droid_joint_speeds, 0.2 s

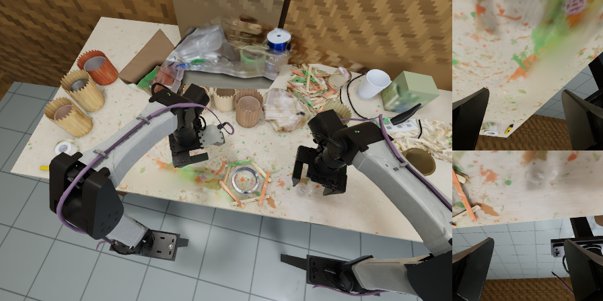R joints 27 95 78 -73 0 36, 228 -172 117, 0 -1 -100, -17 -99 1, 86. L joints -20 98 79 -71 0 49, 280 239 108, 0 0 -100, -93 -36 0, 87. Camera 38 53 747, 39 6 -92, 15 -99 0

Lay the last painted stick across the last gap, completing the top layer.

[0.00, 0.00, 0.00, 0.00, 0.00, 0.00, 0.00, 0.00, -0.01, -0.02, 0.01, 0.00, 0.00, 0.00]
